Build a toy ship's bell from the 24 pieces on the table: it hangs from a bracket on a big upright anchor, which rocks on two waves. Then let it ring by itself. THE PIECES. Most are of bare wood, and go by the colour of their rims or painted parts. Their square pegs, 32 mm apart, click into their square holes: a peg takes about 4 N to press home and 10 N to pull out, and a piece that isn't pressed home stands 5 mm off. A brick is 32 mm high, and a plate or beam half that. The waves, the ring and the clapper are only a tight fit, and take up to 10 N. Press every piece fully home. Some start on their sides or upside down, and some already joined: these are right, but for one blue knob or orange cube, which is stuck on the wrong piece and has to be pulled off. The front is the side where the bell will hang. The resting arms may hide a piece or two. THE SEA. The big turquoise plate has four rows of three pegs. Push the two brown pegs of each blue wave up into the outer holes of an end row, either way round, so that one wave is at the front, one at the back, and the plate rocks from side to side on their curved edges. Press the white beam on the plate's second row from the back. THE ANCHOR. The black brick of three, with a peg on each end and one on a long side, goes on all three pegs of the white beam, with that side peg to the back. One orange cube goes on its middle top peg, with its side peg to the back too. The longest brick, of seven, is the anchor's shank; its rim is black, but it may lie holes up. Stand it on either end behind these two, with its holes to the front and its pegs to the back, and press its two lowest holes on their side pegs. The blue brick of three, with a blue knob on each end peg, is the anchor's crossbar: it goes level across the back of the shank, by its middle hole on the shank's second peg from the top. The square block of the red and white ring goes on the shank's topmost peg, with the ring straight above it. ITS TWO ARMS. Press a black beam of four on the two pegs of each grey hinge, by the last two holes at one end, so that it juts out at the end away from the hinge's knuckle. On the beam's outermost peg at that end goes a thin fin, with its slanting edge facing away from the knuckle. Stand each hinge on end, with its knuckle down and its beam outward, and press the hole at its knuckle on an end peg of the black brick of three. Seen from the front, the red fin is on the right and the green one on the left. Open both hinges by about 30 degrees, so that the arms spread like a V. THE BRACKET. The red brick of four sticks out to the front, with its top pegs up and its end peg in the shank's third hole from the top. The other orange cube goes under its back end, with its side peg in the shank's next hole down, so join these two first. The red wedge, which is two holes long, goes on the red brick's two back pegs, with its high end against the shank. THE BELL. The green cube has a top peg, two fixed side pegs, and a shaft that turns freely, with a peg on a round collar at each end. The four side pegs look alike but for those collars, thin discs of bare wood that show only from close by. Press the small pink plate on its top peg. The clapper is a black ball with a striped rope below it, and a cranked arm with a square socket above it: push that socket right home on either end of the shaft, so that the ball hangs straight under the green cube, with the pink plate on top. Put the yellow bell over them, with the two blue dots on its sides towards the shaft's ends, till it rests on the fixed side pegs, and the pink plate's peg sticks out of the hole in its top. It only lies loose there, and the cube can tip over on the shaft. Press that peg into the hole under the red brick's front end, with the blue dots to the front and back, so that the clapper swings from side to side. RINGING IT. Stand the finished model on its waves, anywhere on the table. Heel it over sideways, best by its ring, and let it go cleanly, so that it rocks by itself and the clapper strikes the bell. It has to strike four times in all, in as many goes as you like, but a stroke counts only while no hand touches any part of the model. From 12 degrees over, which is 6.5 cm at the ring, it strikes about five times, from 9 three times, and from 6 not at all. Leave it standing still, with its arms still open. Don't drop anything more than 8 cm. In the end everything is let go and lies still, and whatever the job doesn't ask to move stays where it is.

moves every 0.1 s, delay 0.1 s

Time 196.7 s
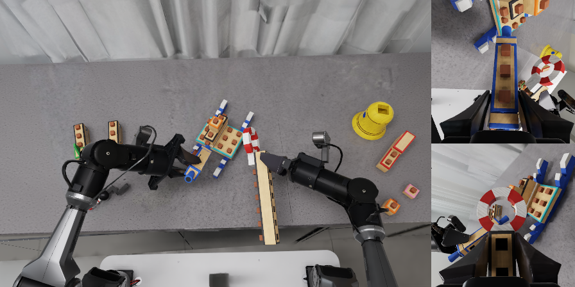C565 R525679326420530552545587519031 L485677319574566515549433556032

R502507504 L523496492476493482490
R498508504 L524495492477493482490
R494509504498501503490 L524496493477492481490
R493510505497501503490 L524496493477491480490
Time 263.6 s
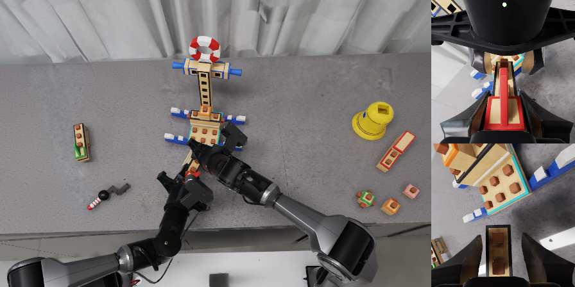C565 R483702337464579550570558458049 L478700325518540590568561459031

R502497506
R502496506
R503495506
R503495505
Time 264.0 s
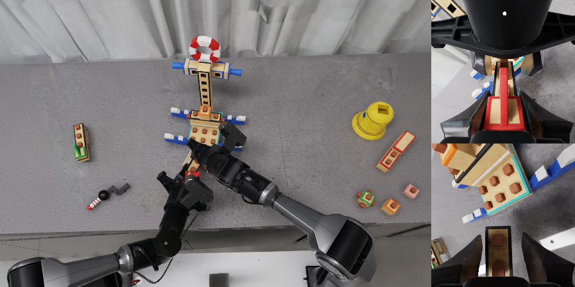C565 R483703337464579550570558458049 L478700325518540590568561459031

R503495505502501500460
R503495505502501501460
R503496504501501500465
R503498503501501500469
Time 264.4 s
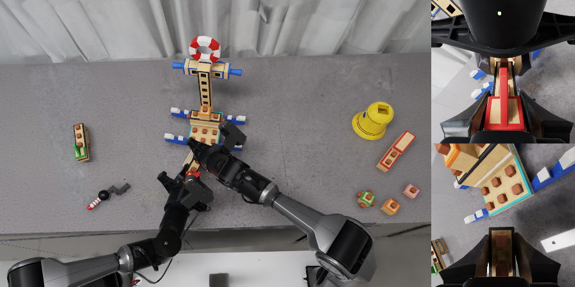C565 R483702338464578551569559458031 L479700325519540590568561458031

R503498503501501500469
R503498503501500500469
R503498502
R503498502
R503499502
R503499502
R503499502
R503499501
R503499501
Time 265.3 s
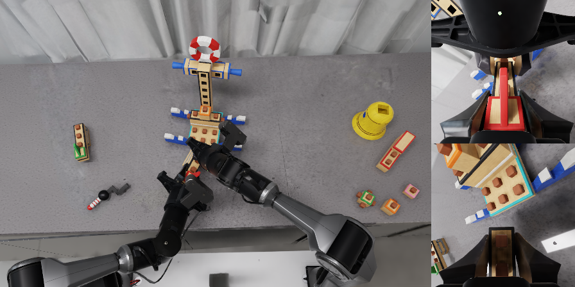C565 R483702338464578551569559459031 L479700325519540590567561459031

R503500501
R503500501 L500500500500499500520
R503500501 L500500500500499500520
R502500501 L499500500499499500516
R495500495 L502502499
R492500492 L503501499
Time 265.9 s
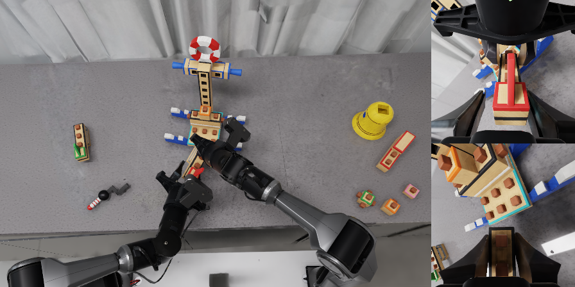C565 R485702341466578553569559458031 L477699325517540590568561460049

R493500493 L504500500
R494500494 L503500500
R497500496 L500495487
R499500498 L497490475
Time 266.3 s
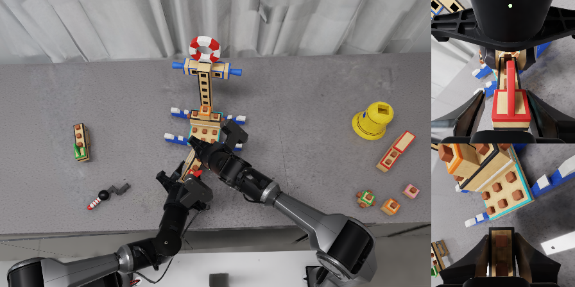C565 R484702339465578552570559460031 L478699325517540590568561460049

L493485467
L489484466
L488486467500499500500
L489486469
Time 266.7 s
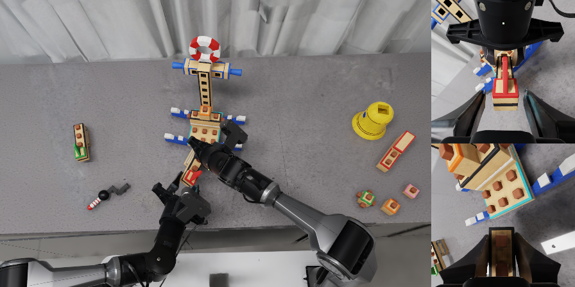C565 R484702339464578552570559460031 L477694315519540589568560458049

L493489480500500499500
L497493491499500499500
R514496500498506504490 L500497498
R529491500496511508490 L503499499
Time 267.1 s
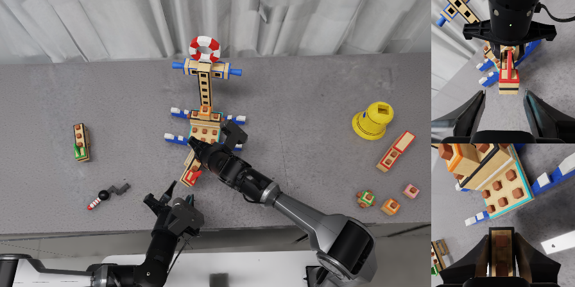C565 R484702339464578552570559459031 L474691308519541589570558458049

R530491501496512508490 L503500500
R533489502495513510490 L504500502
R535490501495513510490 L504500503501501500500
R531493501495512509490 L504500504
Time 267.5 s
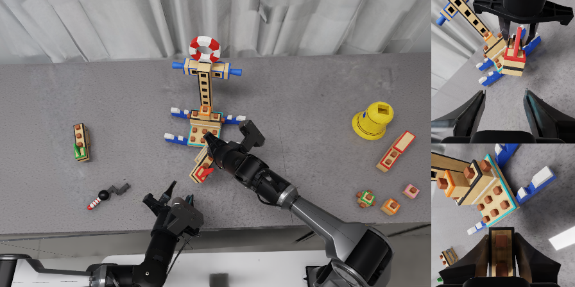C565 R494698339464577553558563448031 L474690308519542589571557458049

R532493502495513509490 L509498517499499495500
R535493502495514510490 L513496530498496491500
R530495501495512509490 L515497530498497491500
R531495502495512509490 L517498533497497490500
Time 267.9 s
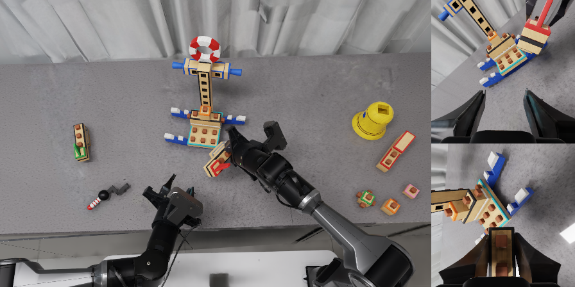C565 R506693339464576555543565438031 L474689314516543589576551461049

R532495502495512509490 L518498537497496489500
R531496503495512508490 L518497536497496489500
R532496503495512508490 L518497537497496488500
R533496503494512509490 L518496539496496487500
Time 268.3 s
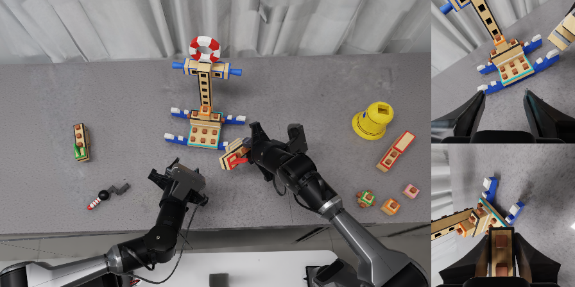C565 R517689339465575557527566430031 L477689326514544589585541466049

R530497503494511508490 L518496537496497487500
R530497503494512509490 L518496538496496487500
R531496503494512509490 L518496538495496485500
R529497503495511509490 L517496535495496485500
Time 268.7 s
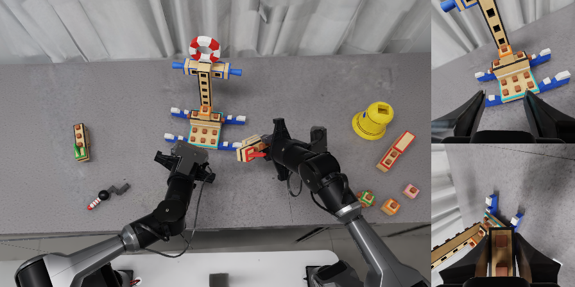C565 R529686340466574558510564424031 L480688339511546588592530473049

R517501503496507506490 L517494536495496484500
R505504504497503504490 L517493535496496484500
R498507505497501502490 L517492533497497485500
R497508505497500502490 L516491522498500488500
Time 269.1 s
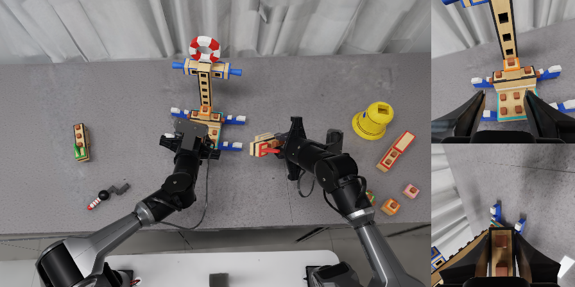C565 R535683339467574559500563422031 L482688352508549587597517482049

R497508505 L515491517499501489500
R497507506 L514490515500502490500
R497507505 L514490515501503491500
R498506504 L514489513501503491500
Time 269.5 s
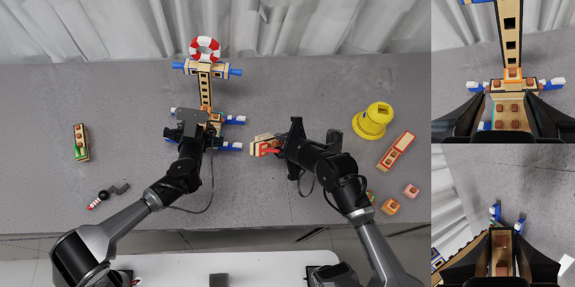C565 R535684340467574558500562421031 L483690359506551586599510487049

R499503503 L514488510501503492500
R499500503 L513486508502504492500
R500499502 L513486508502504492500
R500498501 L512485508502504492500
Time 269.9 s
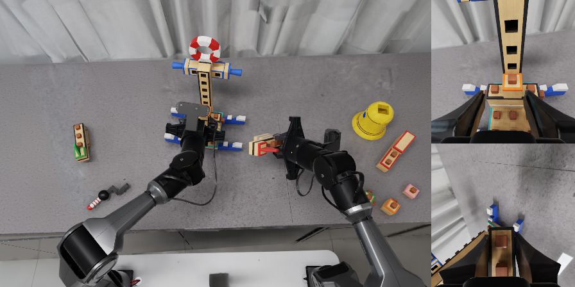C565 R535686340466575557500560420031 L484691363506552585599507489049

R500498501 L513485508502504492500
L513484504503505492500
L512483501503505493500
L512483500503505493500
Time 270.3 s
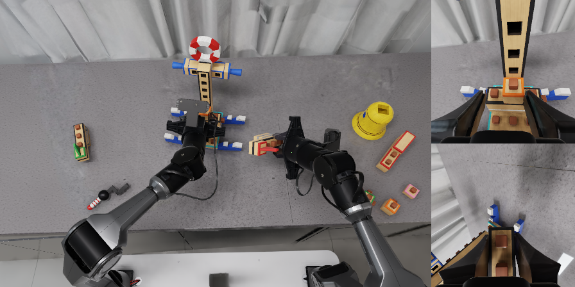C565 R535685340466575557500561421031 L484692365505553585599506490049

L512482500503505493500
L511483499503505493500
L511483499503505493500
L509484499503505494500
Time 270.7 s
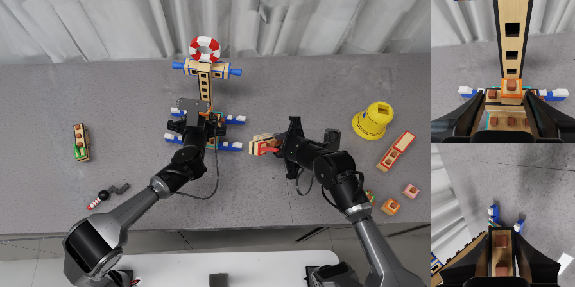C565 R535685340466575557500561421031 L486691365507553585599504489049

L506486498503504496500
L504490499502502497500
L502495499
hold
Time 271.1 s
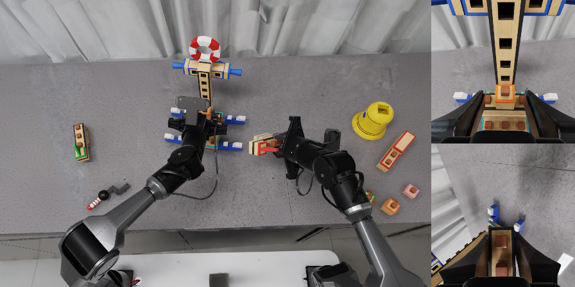C565 R535685340466575557500561421031 L487688365512550586599501486049

hold
L502504509
L504508517
L504510517
L504515517
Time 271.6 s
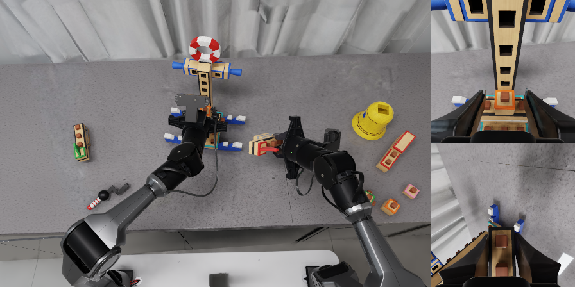C565 R535685340466575557500561421031 L488687368513549586599499486049

L504514515
L503512514
L502510512
L502508510
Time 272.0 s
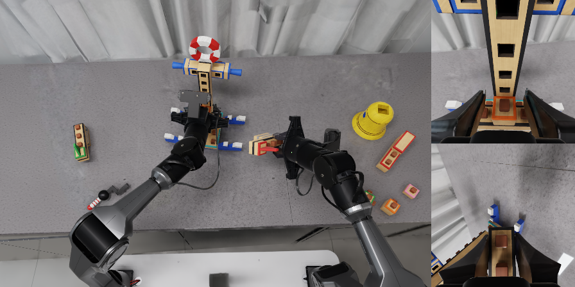C565 R535685340466575557500561421031 L489691372512550586599499486049

L502505507
L502505507
L502505508
L502506508
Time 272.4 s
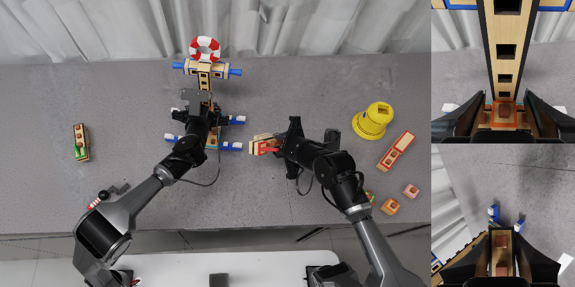C565 R535685340466575557500561421031 L489692375512550586599499486049

L501505506
L501504505
L501502503
L501502502
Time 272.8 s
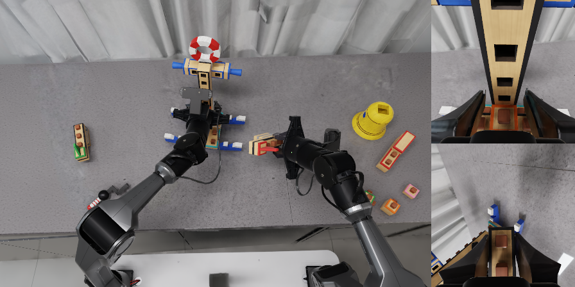C565 R535685340466575557500561421031 L489693376512550586599499486049

L500502501
L500502501
L500502501500501501460
L500502501500501501460
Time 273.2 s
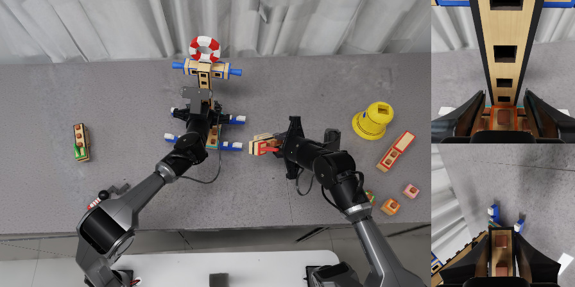C565 R535685340466575557500561421031 L489693376512550586599499486042

L500502501500500501465
L500502501500500500470
L500502501500500500470
L500502501500500500470
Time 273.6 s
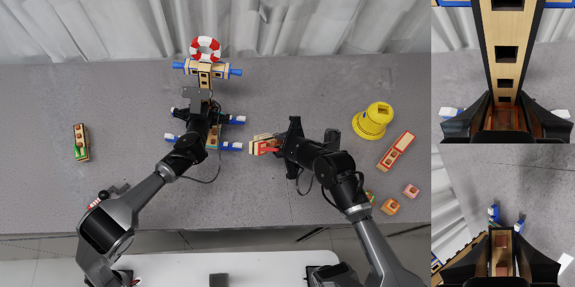C565 R535685340466575557500561421031 L489693377513550586599500486031

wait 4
R491500493496499505490 L498489499
R482500487491497510490 L496475498501500501490
R476501482487496513490 L483473490501497504490
R473503479485495514490 L470471482502494506490
R479505483487496510490 L470471481503494505490
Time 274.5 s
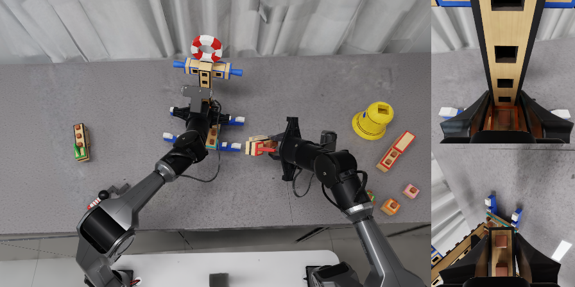C565 R530684337458574552495555417031 L488693376511552585599503486031

R481506484487496509490 L467471478504494506490
R481506484487496510490 L465469477506494507490
R480506483486496511490 L461469475507493508490
R478506481486496511490 L459468474509493507490
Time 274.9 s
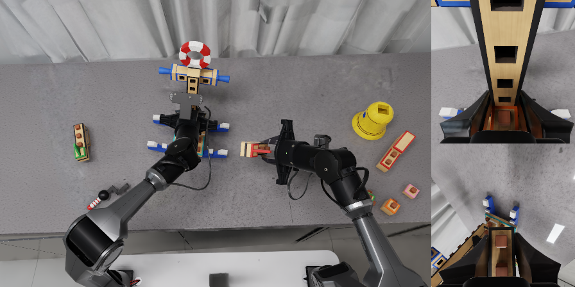C565 R524683334449574543492546411031 L477693369499554584599512493031

R477505480486495511490 L459468474509493507490
R477505480486495512490 L460469475510493507490
R473505476484494514490 L464468472511493505490
R470505474482493516490 L467469468512494503490
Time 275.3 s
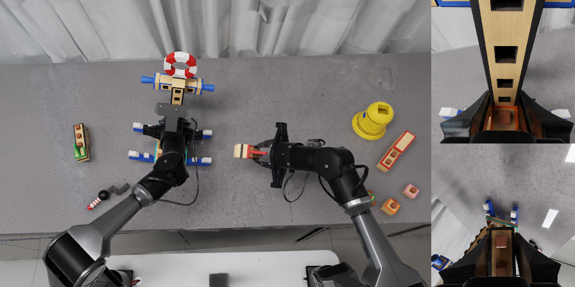C565 R519683330440572535490536407031 L465690361490551586598520499031

R470506473481493515490 L484469464512498495490
R470507473482493514490 L499470463511501488490
R474507477485494511490 L510472462510504483490
R477507480487495508490 L514475463508506481490
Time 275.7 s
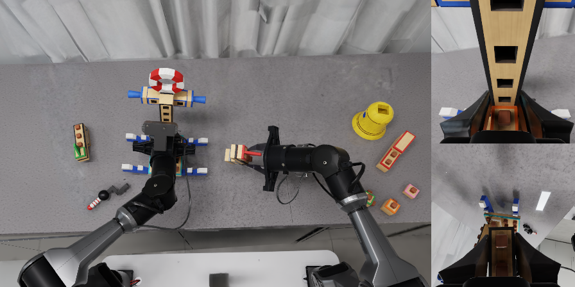C565 R512682326430567525489525404031 L463686349495545589599512500031

R483507483489496505490 L509479476507504488490
R485507486491497504490 L507482479506503489490
R486506488492497504490 L506484481505503490490
R486506489492497504490 L506485480505503490490
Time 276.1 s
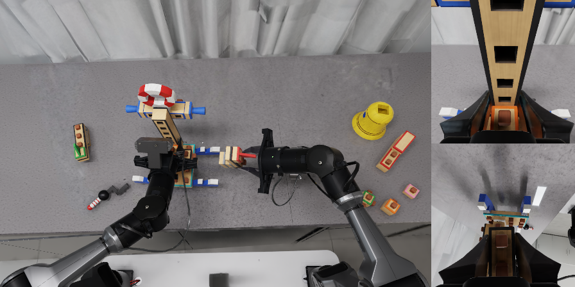C565 R509683324428566522490521403031 L468683339508541591600494494031

R488506488492497503490 L503485488505502493490
R488506488492498503490 L504486491505501495490
R488505488492498503490 L504486493505500496490
R488505489492498503490 L504486493504500497490
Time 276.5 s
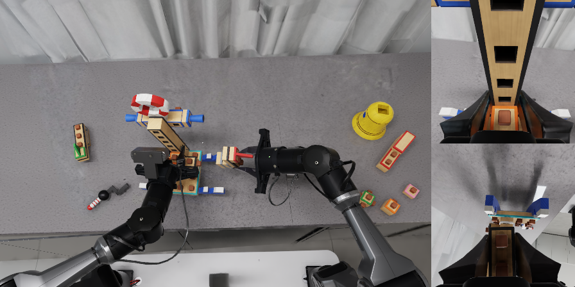C565 R507683324427565521490521403031 L471682334516540590598484489031

R489506489492497503490 L502486494504500497490
R491505489493497503490 L499486498504498499490
R490504489493497503490 L500487500504498500490
R489503489493497503490 L502487501504497501490
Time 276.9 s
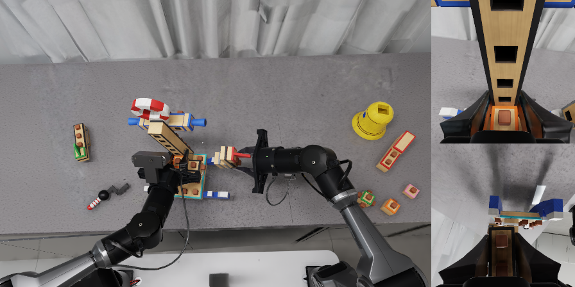C565 R506684325427565521490520402031 L473682331521539590597479487031

R487504488493497503490 L502487502504497501490
R488503489493498503490 L502486503505496501490
R490502489494498503490 L500486505505496502490
R492502489494498503490 L499487505505496502490
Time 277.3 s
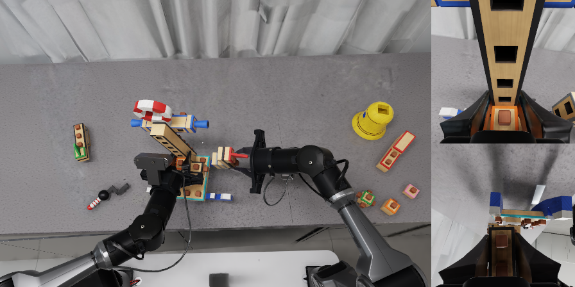C565 R504685325427565520490520402031 L475682330522539590597478486031

R493503489494497502490 L497486506505496502490
R493503488493497502490 L496486506505496502490
R493503488493497502490 L496486506505496503490
R494502489494497502490 L496486506505496503490
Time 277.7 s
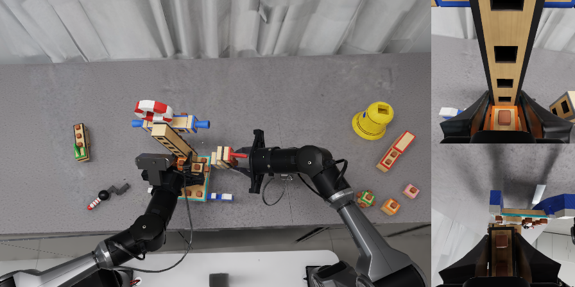C565 R504685324427565520490519402031 L476682330521539590597478486031

R496501491496498502490 L496488505504497502490
R497500494497499501490 L497493503503498501490
R499501497 L498497501
R500501498
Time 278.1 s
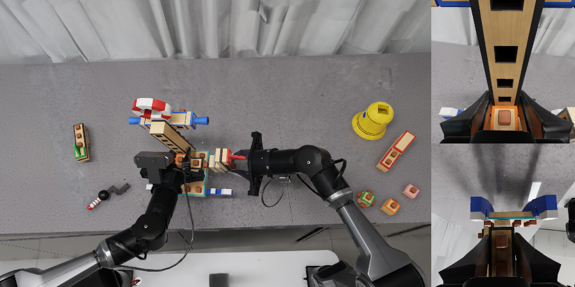C565 R502685322426565516491515401031 L475678331518535592597480488031

hold
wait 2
R497501502
R494502503501500501490
R492501504
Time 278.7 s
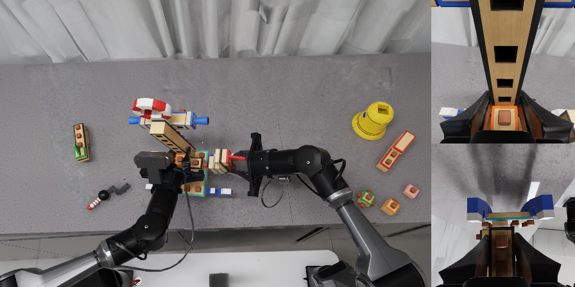C565 R502685322426565515492513401031 L475678331518535592597480488031

R493500506
R495500505
R496499505
R497497504
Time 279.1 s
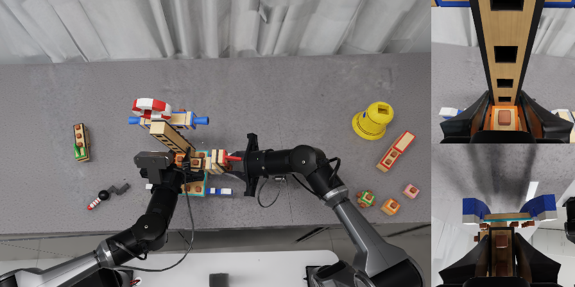C565 R500686322425565514492513401031 L475678331518535592597480488031

R498497504
R499497504
R499497505
R499497504
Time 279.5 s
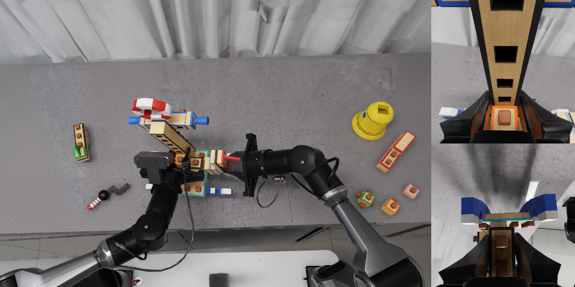C565 R499687322425565514493513401031 L475678331518535592597480488031

R499497504
R498498502
R498499501
R497500501
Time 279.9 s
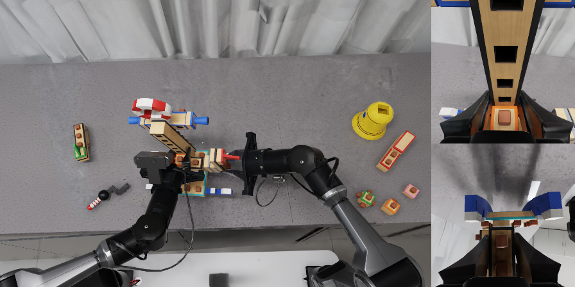C565 R499686323425564516492514401031 L475678331518535592597480488031

R496500501
R497500501
hold
hold
